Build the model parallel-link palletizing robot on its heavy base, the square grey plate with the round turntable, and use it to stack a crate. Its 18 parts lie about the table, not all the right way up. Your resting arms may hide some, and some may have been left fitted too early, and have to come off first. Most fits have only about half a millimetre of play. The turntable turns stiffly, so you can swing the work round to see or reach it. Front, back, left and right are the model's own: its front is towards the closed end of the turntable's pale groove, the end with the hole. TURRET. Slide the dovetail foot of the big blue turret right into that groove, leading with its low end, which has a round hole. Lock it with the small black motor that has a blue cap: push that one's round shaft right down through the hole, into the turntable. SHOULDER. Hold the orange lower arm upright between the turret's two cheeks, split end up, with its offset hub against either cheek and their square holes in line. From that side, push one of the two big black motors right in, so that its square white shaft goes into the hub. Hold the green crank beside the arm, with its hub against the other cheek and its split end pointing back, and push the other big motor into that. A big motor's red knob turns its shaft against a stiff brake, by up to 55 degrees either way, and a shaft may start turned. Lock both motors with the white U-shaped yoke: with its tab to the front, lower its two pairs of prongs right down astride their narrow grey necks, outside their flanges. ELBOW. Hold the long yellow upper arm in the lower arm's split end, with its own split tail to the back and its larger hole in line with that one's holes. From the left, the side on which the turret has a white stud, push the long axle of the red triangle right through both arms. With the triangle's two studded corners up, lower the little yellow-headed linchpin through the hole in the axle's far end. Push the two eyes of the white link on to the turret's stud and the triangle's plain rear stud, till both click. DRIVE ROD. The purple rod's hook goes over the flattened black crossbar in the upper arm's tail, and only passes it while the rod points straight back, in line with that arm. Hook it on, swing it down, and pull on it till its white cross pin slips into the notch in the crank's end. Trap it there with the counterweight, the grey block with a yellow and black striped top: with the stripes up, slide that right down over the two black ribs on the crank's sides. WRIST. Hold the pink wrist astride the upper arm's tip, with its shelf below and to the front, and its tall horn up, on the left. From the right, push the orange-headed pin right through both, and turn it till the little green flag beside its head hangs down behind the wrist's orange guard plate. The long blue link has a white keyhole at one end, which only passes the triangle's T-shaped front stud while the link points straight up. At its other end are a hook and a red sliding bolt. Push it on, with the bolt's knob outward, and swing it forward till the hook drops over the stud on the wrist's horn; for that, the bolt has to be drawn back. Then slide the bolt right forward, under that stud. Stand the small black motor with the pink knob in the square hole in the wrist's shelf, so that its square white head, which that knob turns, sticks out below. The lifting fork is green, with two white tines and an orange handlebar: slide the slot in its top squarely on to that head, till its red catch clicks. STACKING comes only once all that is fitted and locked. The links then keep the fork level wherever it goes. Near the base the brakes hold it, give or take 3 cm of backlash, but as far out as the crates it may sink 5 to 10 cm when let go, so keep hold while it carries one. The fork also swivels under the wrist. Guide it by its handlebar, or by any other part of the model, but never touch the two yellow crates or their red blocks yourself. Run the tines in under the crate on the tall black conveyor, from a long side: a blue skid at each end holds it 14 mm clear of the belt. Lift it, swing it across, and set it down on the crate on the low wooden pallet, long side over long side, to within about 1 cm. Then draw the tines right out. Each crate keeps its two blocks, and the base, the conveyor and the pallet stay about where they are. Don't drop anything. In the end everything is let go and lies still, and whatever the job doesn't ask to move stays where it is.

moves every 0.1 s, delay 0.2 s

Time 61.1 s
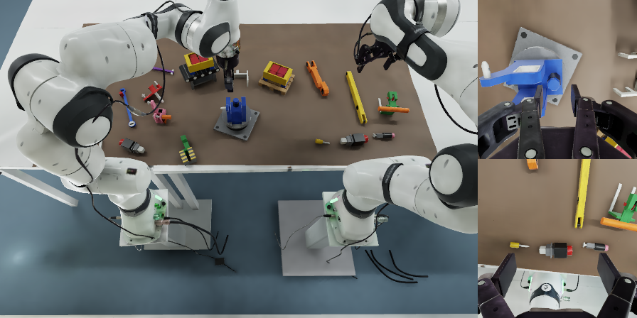C565 R608680412500600500599500511088e610610291 L487703416502600497502503600035e411606328

L454509494494514496500
L453509494494514496540
L452508494494515496540
L456507493494514496540
L456508493494514495529
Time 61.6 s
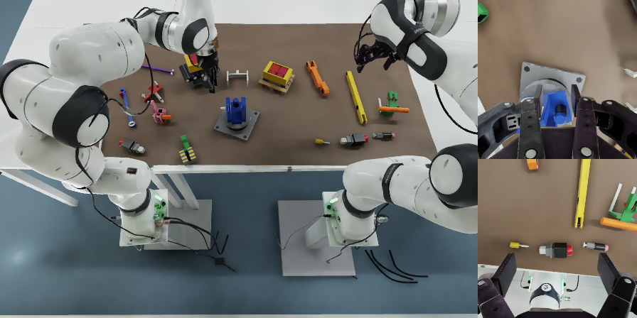C565 R608680412500600500599500511088e610610291 L470707418505599489522510597042e409605326

L455509492494515494517
L458508491495514494505
L460510482495514493500
L462511473494515493500
L468510470495514493500
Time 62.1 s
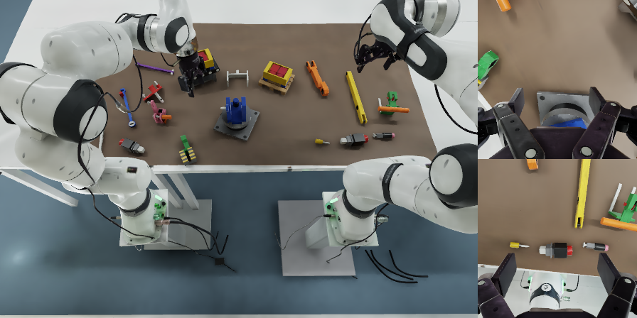C565 R608680412500600500599500511088e610610291 L454712419508598481542514590077e407605327

L476510461495514493500
L484509454496514492500
L490507452496513493500
L494507449497514492500
L497506446497514492500
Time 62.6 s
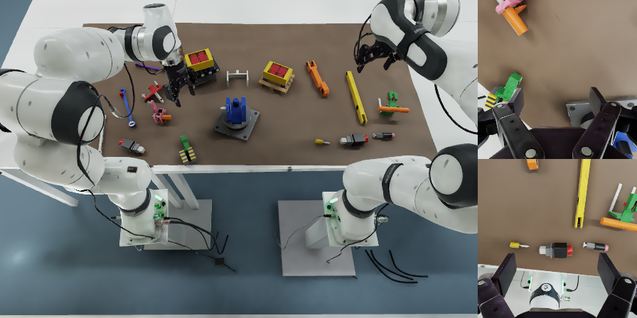C565 R608680412500600500599500511088e610610291 L444718409512595472560515578078e405605323

L500506449497513492500
L501506447497514491500
L501507447497514491500
L501506450497513491500
L501507449497513491500
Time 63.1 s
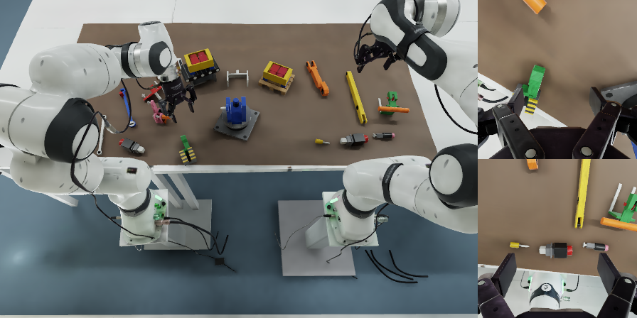C565 R608680412500600500599500511088e610610291 L443723393515592465576512564078e404605314

L501507448497513490500
L501507451498513490500
L501507456498511491500
L502506462499508493500
L502505468499506494500
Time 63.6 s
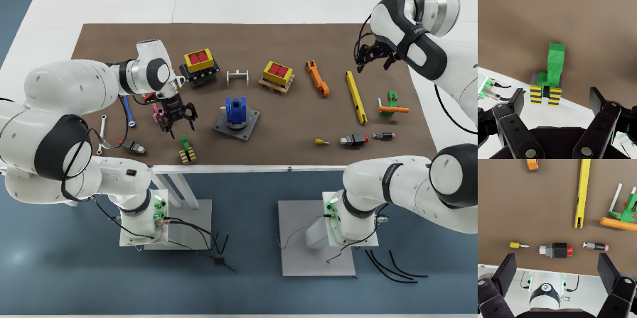C565 R608680412500600500599500511088e610610291 L443728377518589457587506549078e402606307

L503503475500504495500
L503503481500502497500
L503504485
L504505488
L504505490
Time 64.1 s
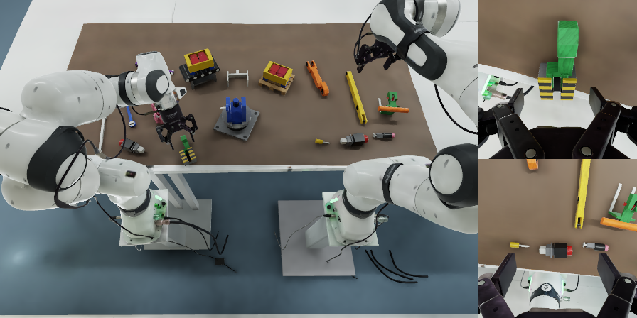C565 R608680412500600500599500511088e610610291 L443731368519586454591502541078e401607303

L504506491
L505506491
L504505492
L504503494
L503501495
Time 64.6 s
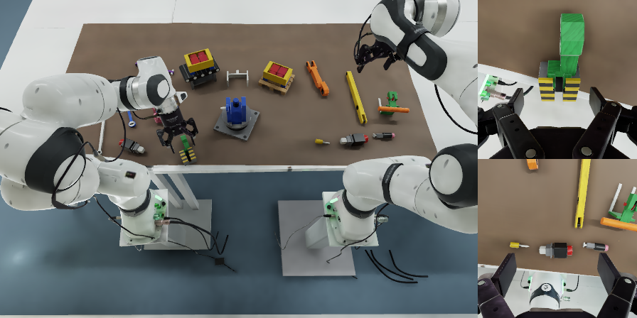C565 R608680412500600500599500511088e610610291 L444733365520586453591501541078e400607303

L503500496
L503500497
L504499497
L502499497
L501499498
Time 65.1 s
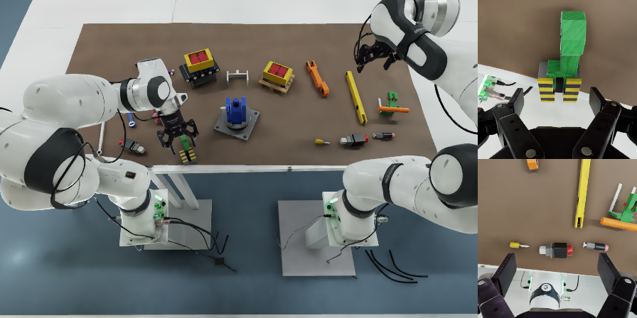C565 R608680412500600500599500511088e610610291 L444734364520586453591501541078e400607302

hold
hold
hold
hold
hold
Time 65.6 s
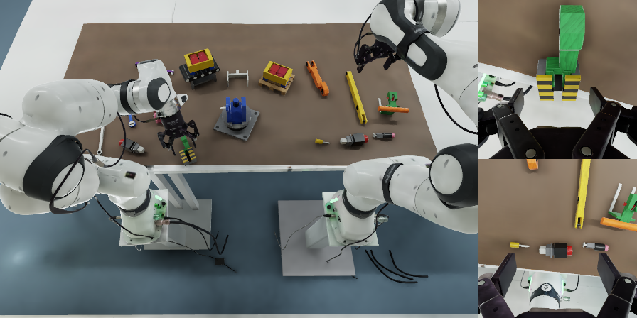C565 R608680412500600500599500511088e610610291 L445734364520587455591500541078e400607300

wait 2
L501506498500500500500
L502510496500501499500
L503513494
L502511495
L503510495
L504510495
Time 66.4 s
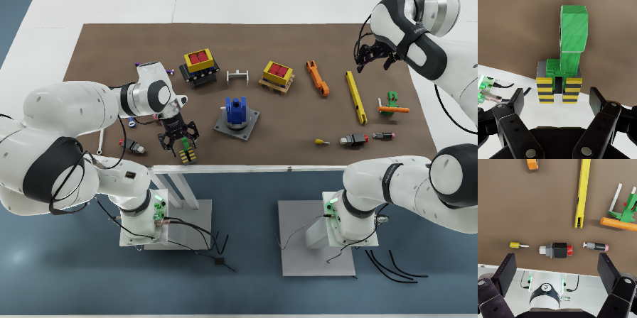C565 R608680412500600500599500511088e610610291 L445736363521587456591500542078e400608299

L505511494
L506512494499503499500
L506512493499503499500
L506510494499503499500
L505508496499503499500
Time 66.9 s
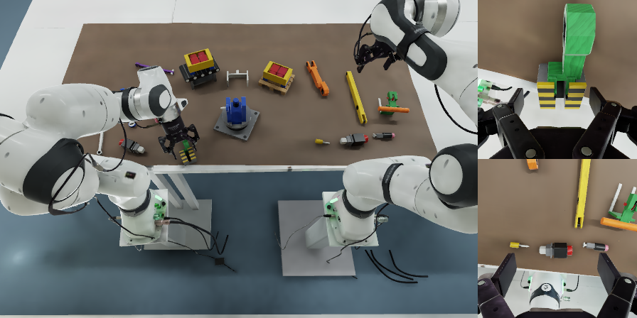C565 R608680412500600500599500511088e610610291 L445738362521588457590499543078e401608299

L505506497498503499500
L505505498498503499500
L505504498498503499500
L505504498498503499500
L505504498498502499500
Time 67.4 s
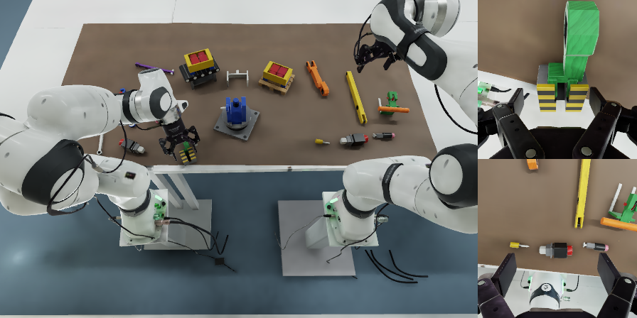C565 R608680412500600500599500511088e610610291 L445739361521588457591499542078e400608299

L504504499
L503502501
L502500502
L502498503
L501497503
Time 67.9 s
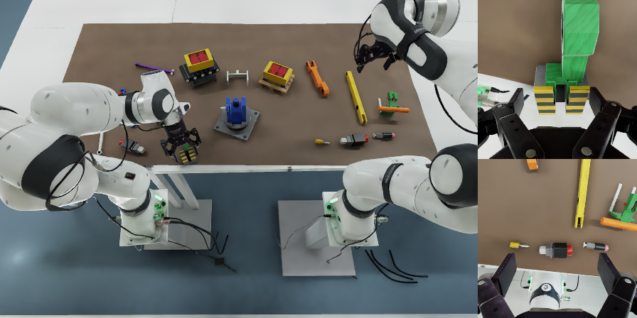C565 R608680412500600500599500511088e610610291 L446741360520587456592499540078e401607302

L500497501
L499498500
L499499499
L499499499
L499499498
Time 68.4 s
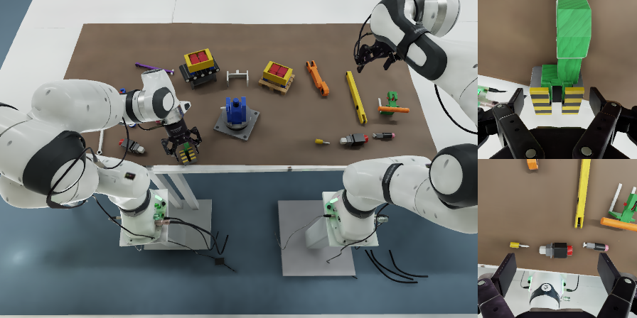C565 R608680412500600500599500511088e610610291 L446741361521587455591499540078e401607303

L499499498
L499499498
L499499499
L499499499
L499499499
L499499499
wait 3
L499499500501500501460
L499499500501500501460
L499499500501500501460
L499499500501500501460
L499499500501500501460
L498499500501500501460
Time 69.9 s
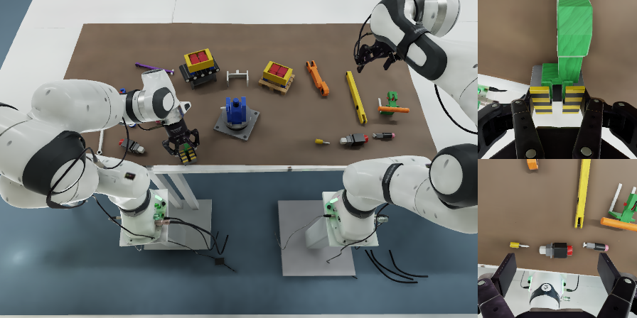C565 R608680412500600500599500511088e610610291 L446741360521587455592499540053e401607303

L498499500501500501460
hold
hold
hold
hold
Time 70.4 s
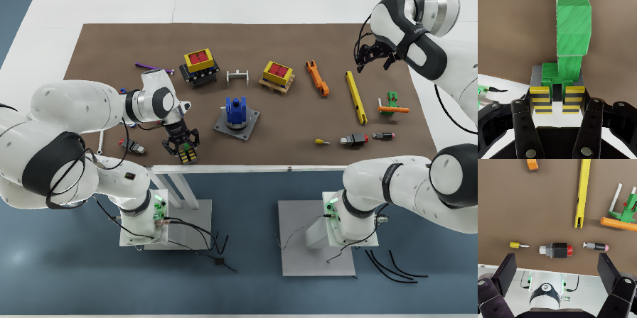C565 R608680412500600500599500511088e610610291 L446741360521587455592499540053e401607303

hold
hold
hold
hold
L500498500
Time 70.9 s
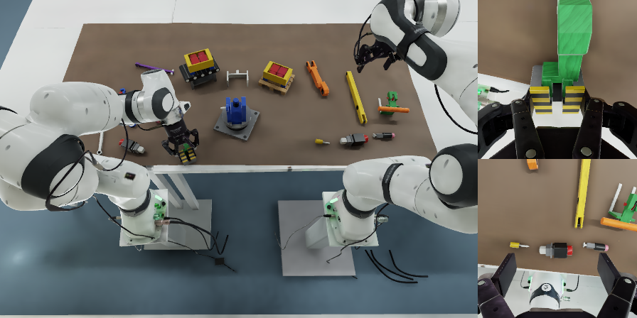C565 R608680412500600500599500511088e610610291 L446741360520587456592499540053e400607301

L500495500
L500493500
L501491501
L501489502
L501489502
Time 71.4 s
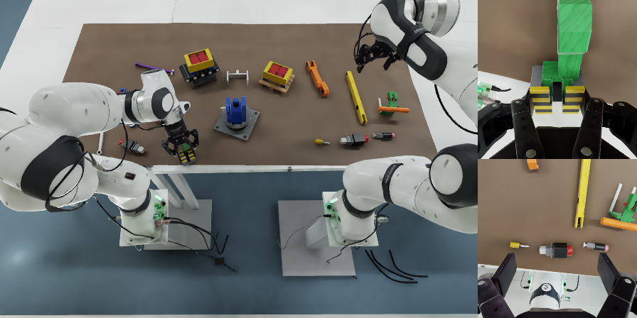C565 R608680412500600500599500511088e610610291 L446740360520587456592500540053e400607301

L501488503
L501488503499500499490
L501490504
L502492505
L502494505
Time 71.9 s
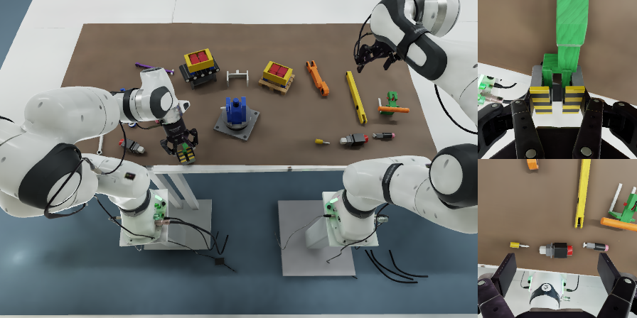C565 R608680412500600500599500511088e610610291 L445737359519588456592500540053e400608297

L502495505
L501496505
L501496505
L501496505
L501498504
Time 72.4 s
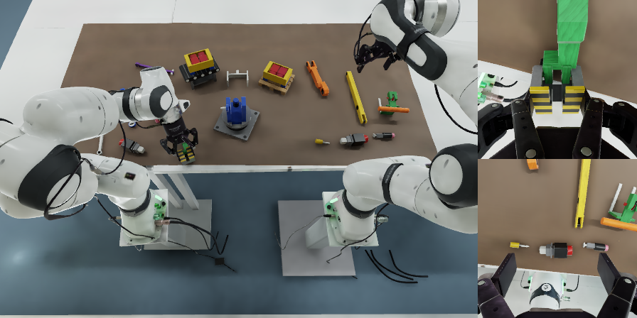C565 R608680412500600500599500511088e610610291 L446736359519588456592500540053e399608297

L501499502
hold
hold
L500502500
L500502500
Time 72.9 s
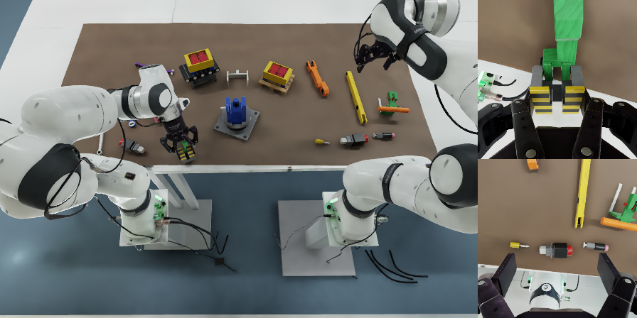C565 R608680412500600500599500511088e610610291 L446735360520587456592499540053e399608297

L500502500
L500502500
L500502500
L500502500
L500502500
L501502500
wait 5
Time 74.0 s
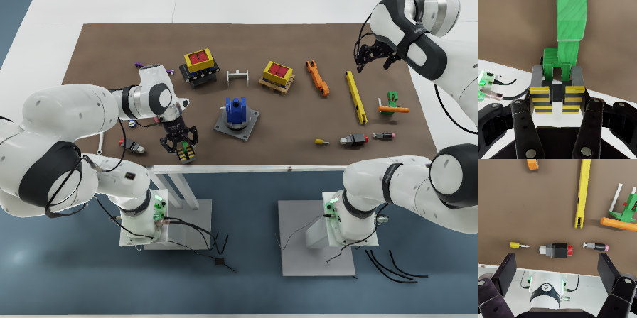C565 R608680412500600500599500511088e610610291 L446736360520587455591500541053e399608298

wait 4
L500497501
L500494500
L500489500
L499484499499499500490
L499478498
L498473498
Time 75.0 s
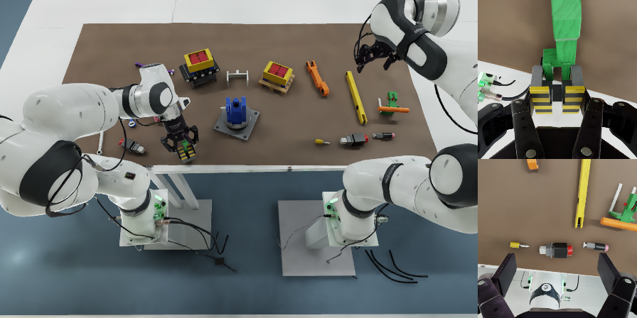C565 R608680412500600500599500511088e610610291 L446735361520587455592499540053e400608298

L498466503
L497461508501496500490
L497466522502493501490
L498474533502490501490
L498482539501489502490
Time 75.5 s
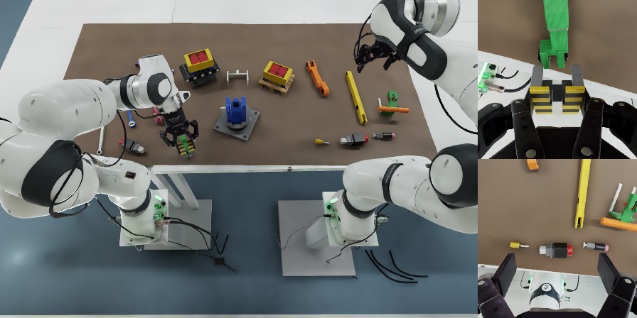C565 R608680412500600500599500511088e610610291 L447727364521586453592499539053e400608298

L500488542499488502490
L502494545498488501490
L504498549497488501490
L504502551497488501490
L504503552497488502490
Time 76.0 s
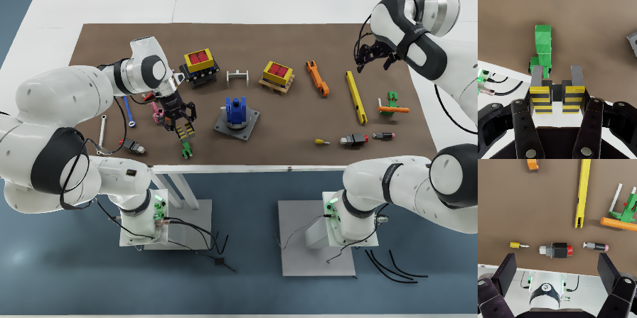C565 R608680412500600500599500511088e610610291 L447721378526588459587497549053e402607303

L504503552497489502490
L505505551497489501490
L505506550497489501490
L504508550497488501490
L504513548497488501490
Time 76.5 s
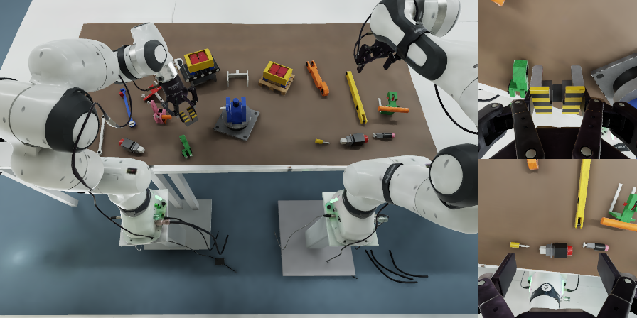C565 R608680412500600500599500511088e610610291 L448723397531587462581497559053e403605321

L504516546497488502490
L504516537498490502490
L504518528498493502490
L503518519498495502490
L502516513498496502490
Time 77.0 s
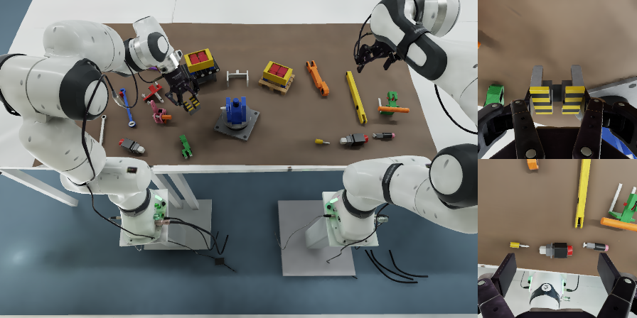C565 R608680412500600500599500511088e610610291 L449729414535586464574498568053e404607338

L501514508499496502490
L501511505499497502490
L500508502500497502490
L501506501
L501505500
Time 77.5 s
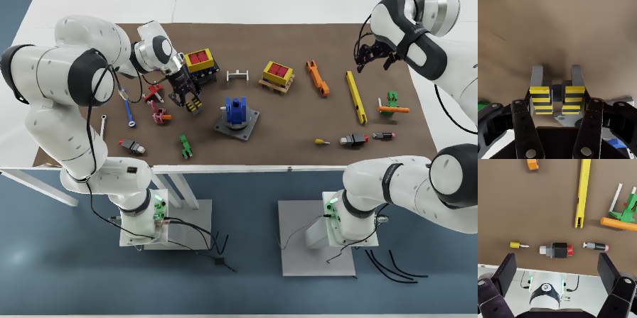C565 R608680412500600500599500511088e610610291 L449737418536586464572499569053e404609347

L501505499
L502504499
L502502498
L502501498
L502500498
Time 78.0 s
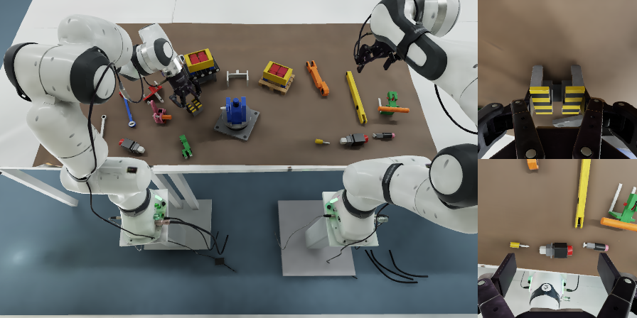C565 R608680412500600500599500511088e610610291 L449740418536586464571499570053e404610349

L502499498
L502499498
L502499498
L502499498
L502499498
L502499498
L502499498
L502499497
L501499497
L500499497
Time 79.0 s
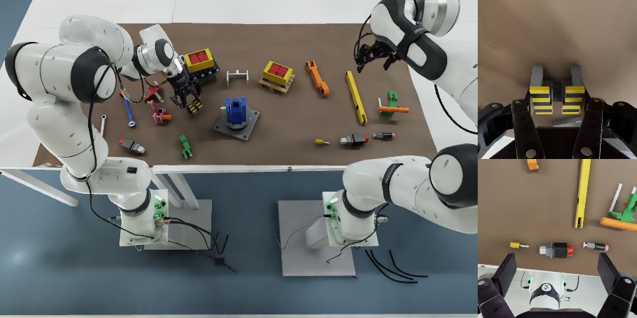C565 R607680412500600500599500511088e610610291 L449741419536586465571499570053e404610350

L499499497
L499499497
L499499498
L499500500
L499500500500501500526
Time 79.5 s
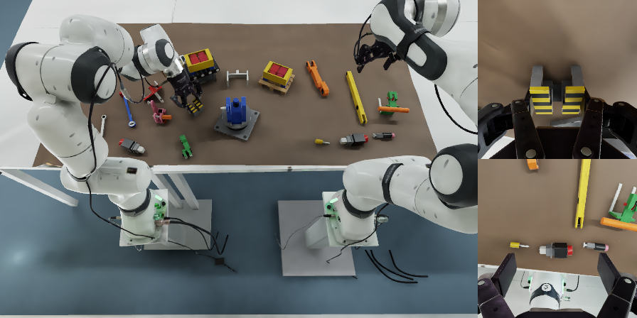C565 R607680412500600500599500511088e610610291 L450741419535587465571500571053e404610349

L499500500500501500526
L499500500500501500526
L499500500500501500521
L498500501500501500509
L498499501
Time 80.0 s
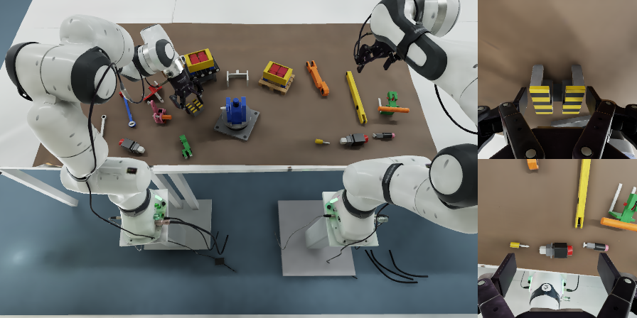C565 R607680412500600500599500511088e610610291 L450741418535587465571500571075e404610349

L498499501
L498499501
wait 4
L499492501
L499485502
L499476502
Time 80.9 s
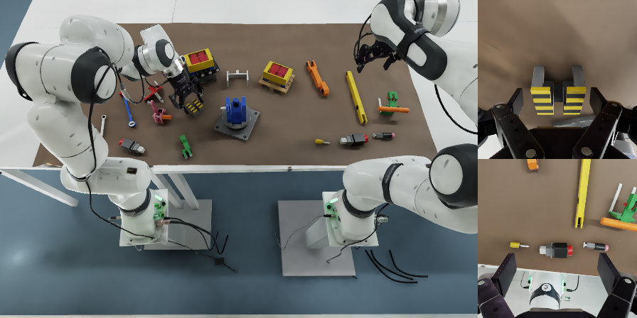C565 R607680412500600500599500511088e610610291 L449741418535587465571500570079e404610349

L499470501
L498467500
L498467500
L495466493499500500500
L493466486498501500500
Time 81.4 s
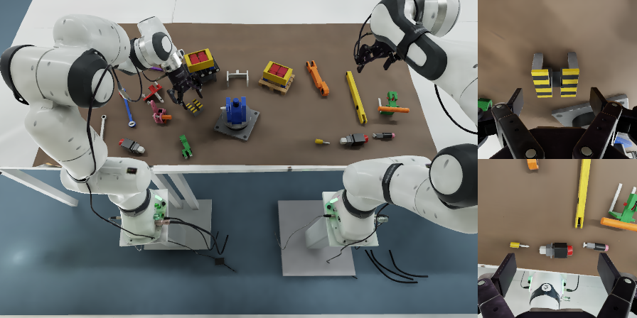C565 R607680412500600500599500511088e610610291 L449733419535587465572499569079e404608345

L489477473496504499500
L486488462495507498500
L484499453494509497500
L486505461496508497500
L486507460496508496466
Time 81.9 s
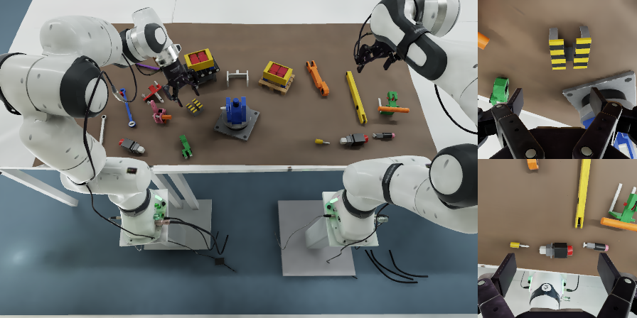C565 R607680412500600500599500511088e610610291 L447723413534585460576501565079e403606338

L485507457496510496466
L484507452495511495466
L486506461497509496482
L488506464497508496500
L489505467497507496500
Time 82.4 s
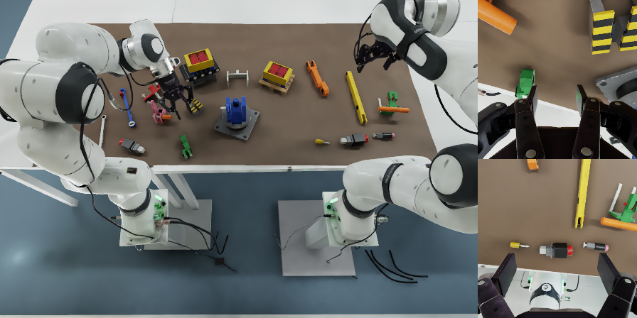C565 R607680412500600500599500511088e610610291 L443726398532581450583502556046e403606333

L490505468497507496500
L490504472498506496500
L492503478499505497500
L495504482499503498500
L497504485
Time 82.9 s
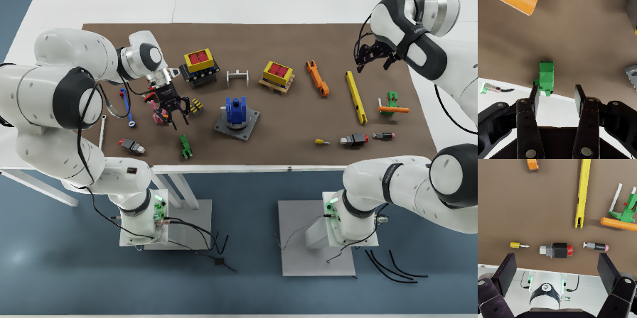C565 R607680412500600500599500511088e610610291 L440729388530577444588501548045e402605330

L498505486
L499505487
L501506488
L502506489
L503506491
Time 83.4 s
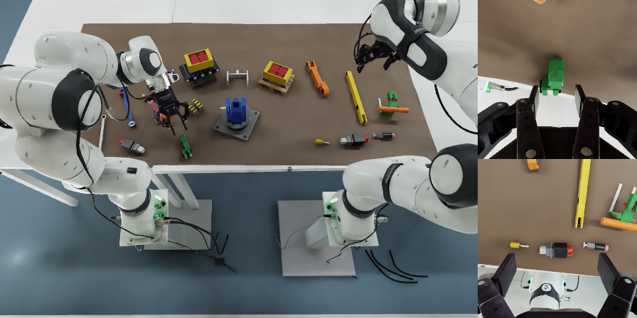C565 R607680412500600500599500511088e610610291 L438730383530576442588502547045e402605329

L503505494503501498500
L504503496503501498500
L504502497503500498500
L505502497
L505502497
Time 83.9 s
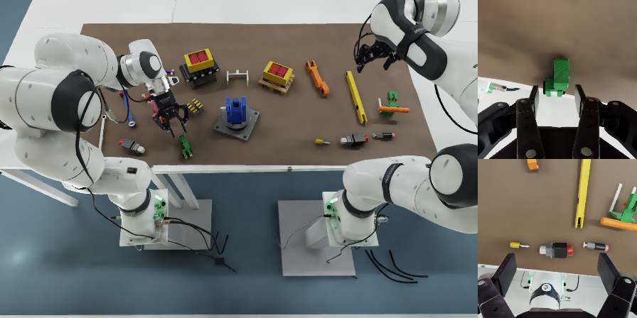C565 R607680412500600500599500511088e610610291 L438731381529576441589501546045e402605329

L505501497
L505500498
L504499500
L502499501
hold
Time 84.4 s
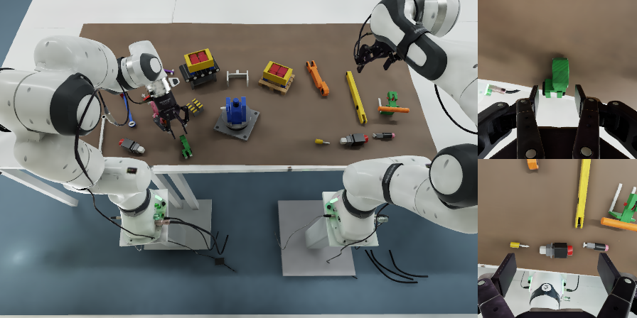C565 R607680412500600500599500511088e610610291 L438732381529577443589500546045e402605327

hold
hold
hold
L503508495
L505515491
L505517489
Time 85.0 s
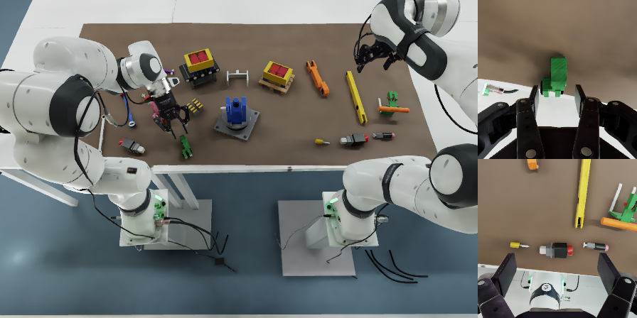C565 R607680412500600500599500511088e610610291 L439732381531577444589499546045e402605326

L506518488
L506516489
L506514491
L506512493
L506511494
